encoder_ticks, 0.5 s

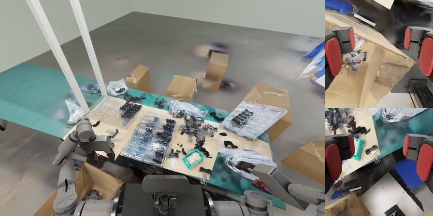R joints 130 40 -40 -112 -23 -114 -79, 200 -488 389, 50 -1 -87, -65 -67 -36, 106. L joints -148 -61 125 -111 -73 133 -66, 380 432 157, -1 -1 -100, 1 -100 1, 106. Camera -116 28 1238, 70 -2 -71, 0 -100 3
3532,2508,1589,775,1788,752,1148,106,361,1352,3471,782,1218,3559,1298,106

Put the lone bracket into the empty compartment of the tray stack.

3257,2672,1513,721,1746,1032,1326,106,364,1353,3470,775,1215,3560,1294,106
